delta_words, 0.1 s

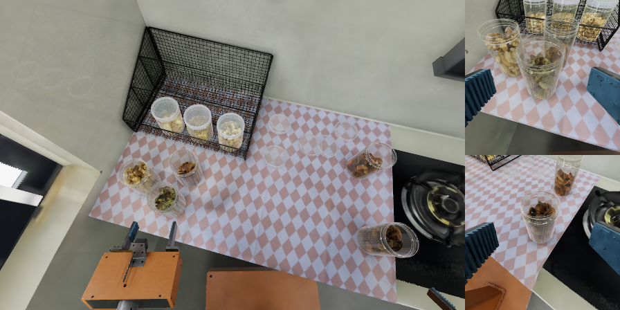R 473 514 -81, -27 63 73, 94 -1 35, 88. L -183 549 37, 0 52 85, 100 -1 1, 87. Camera 704, 1 92 39, 100 -1 0

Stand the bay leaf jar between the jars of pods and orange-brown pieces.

R right 0 L down 5 away 8 tipaway 0 open 1
